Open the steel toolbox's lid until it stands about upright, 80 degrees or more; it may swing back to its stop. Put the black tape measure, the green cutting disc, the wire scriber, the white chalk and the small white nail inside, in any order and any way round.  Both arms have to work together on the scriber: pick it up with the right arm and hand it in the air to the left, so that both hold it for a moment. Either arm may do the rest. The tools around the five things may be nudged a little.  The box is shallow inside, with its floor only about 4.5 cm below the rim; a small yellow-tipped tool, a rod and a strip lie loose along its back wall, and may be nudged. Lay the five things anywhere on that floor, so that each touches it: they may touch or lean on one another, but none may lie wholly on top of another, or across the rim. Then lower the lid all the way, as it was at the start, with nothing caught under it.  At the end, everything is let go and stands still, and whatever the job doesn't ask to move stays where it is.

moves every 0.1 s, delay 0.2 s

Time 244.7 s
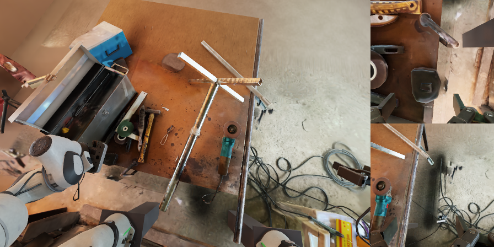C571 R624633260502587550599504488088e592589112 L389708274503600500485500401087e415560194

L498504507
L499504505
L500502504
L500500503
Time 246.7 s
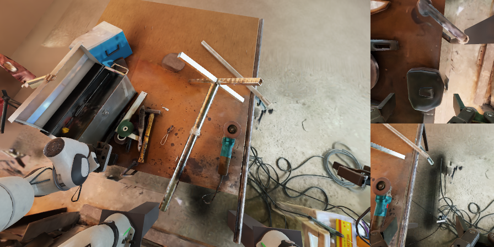C571 R624633260502587550599504488088e592589112 L387721275500600500486500401087e406562208

L499515502
L497513502
L497512501
L497512501
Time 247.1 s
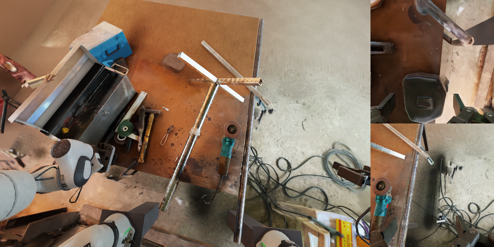C571 R624633260502587550599504488088e592589112 L388726275500600499486499401087e401564215

L499512501
L500512501
L501511501
L501508501
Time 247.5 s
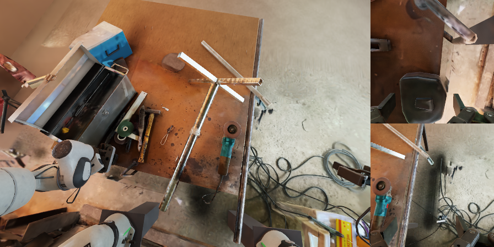C571 R624633260502587550599504488088e592589112 L387729275500600500486500401087e398565218

L501505501
L500503501
hold
hold
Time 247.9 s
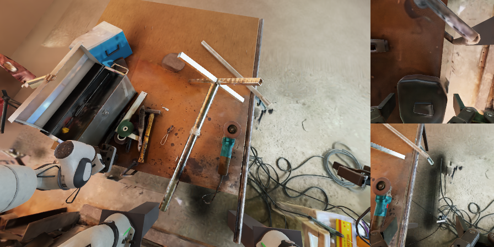C571 R624633260502587550599504488088e592589112 L388731275501600499486500401087e396567220

hold
hold
hold
hold
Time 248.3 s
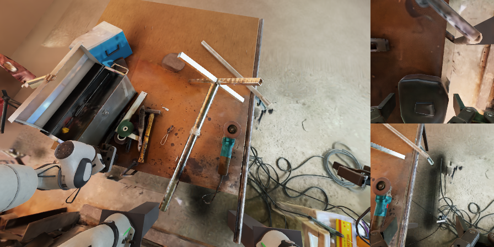C571 R624633260502587550599504488088e592589112 L387732276500600500486500401087e396567221

L500500499500499500460
L500500499500499500460
L500500499500499500460
L500500499500500500460
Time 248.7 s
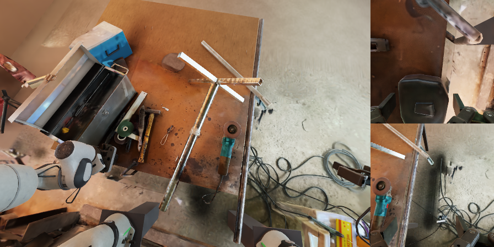C571 R624633260502587550599504488088e592589112 L387732276500600500487500401078e396567221

L500500499500500500460
L500500499500500500460
L500500499500500500460
hold
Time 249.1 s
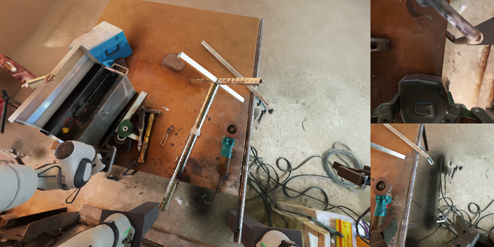C571 R624633260502587550599504488088e592589112 L387732276500600500487500401067e397567221

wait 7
L500489499
L500477499
L500460499
L499444498
L496430496500502502490
L495423494500502503490
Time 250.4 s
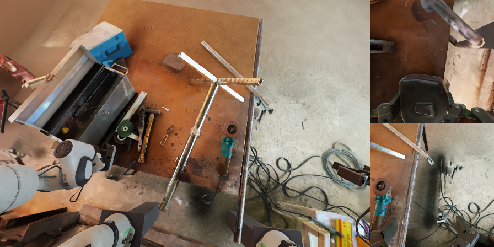C571 R624633260502587550599504488088e592589112 L389729277503600500489500401067e399566218

L497418493501497503490
L501416493501491503490
L504415494502487502490
L506414496502484501490
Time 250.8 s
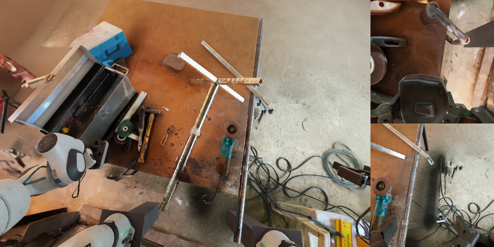C571 R624633260502587550599504488088e592589112 L386712277501600499492499400067e411561201

L507416507502483500490
L508419518502482500490
L509434530502482499490e513505482
L510448538501481498490e501500504
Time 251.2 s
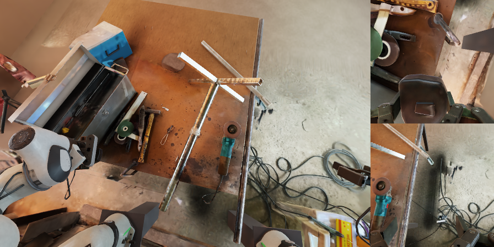C571 R624633260502587550599504488088e592589112 L385690276499600499507499400067e424561182

L510466544500482497490
L510478548499484497490
L509488552498486497490
L507494554497487497490
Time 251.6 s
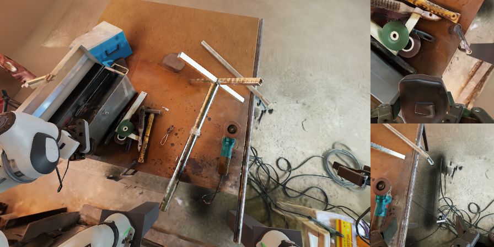C571 R624633260502587550599504488088e592589112 L386676285498600503527503404067e426562179

L504496556497488497490
L503495558497489498490
L503494559498489498490
L504493559499489498490
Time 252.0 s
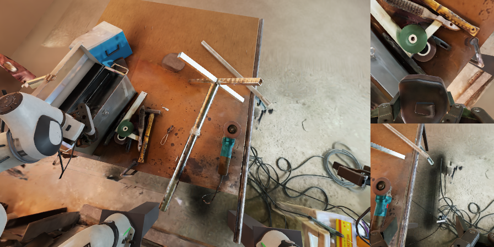C571 R624633260502587550599504488088e592589112 L387675298498600502541502409067e420561190

L505493558499489498490
L505492558499489498490
L505492557499489498490
L506491557498489497490
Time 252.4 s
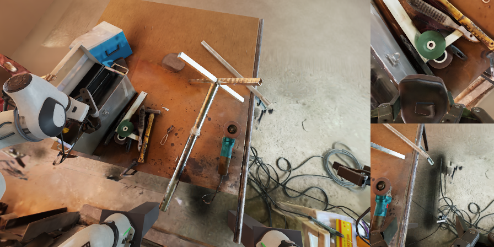C571 R624633260502587550599504488088e592589112 L387676313498600502552503415067e412561203

L506491556498489497490
L506491556498489497490
L507491557498489497490
L508491557498489497490
